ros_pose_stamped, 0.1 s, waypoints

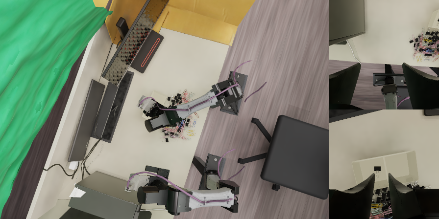R 386 -26 88, 62 -26 -74, -30 -95 7, 28. L 282 279 310, 46 1 -89, 2 -100 0, 87. Camera 308 46 1461, 1 -6 -100, -96 -27 0
right_pose: {position: {x: 0.3858, y: -0.0261, z: 0.0881}, orientation: {x: 0.923, y: -0.130, z: 0.350, w: 0.089}}
right_gripper: {position: 0.0279}
left_pose: {position: {x: 0.2821, y: 0.2789, z: 0.3104}, orientation: {x: -0.972, y: -0.011, z: -0.234, w: 0.004}}
left_gripper: {position: 0.0870}

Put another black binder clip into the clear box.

right_pose: {position: {x: 0.3531, y: -0.0601, z: 0.0940}, orientation: {x: 0.931, y: -0.078, z: 0.355, w: 0.024}}
right_gripper: {position: 0.0272}
left_pose: {position: {x: 0.2822, y: 0.2789, z: 0.3105}, orientation: {x: -0.972, y: -0.011, z: -0.235, w: 0.005}}
